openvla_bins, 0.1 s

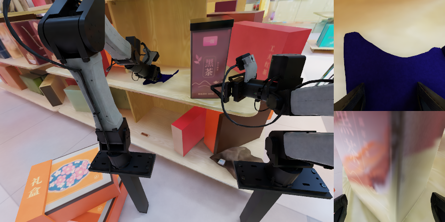R 204 -101 529, -57 -30 77, 80 -41 43, 98. L -60 -179 750, 46 7 88, 85 27 -46, 60. Camera 319, -9 -80 -59

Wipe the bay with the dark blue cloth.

128 128 128 128 128 128 255 123 134 121 128 128 128 157
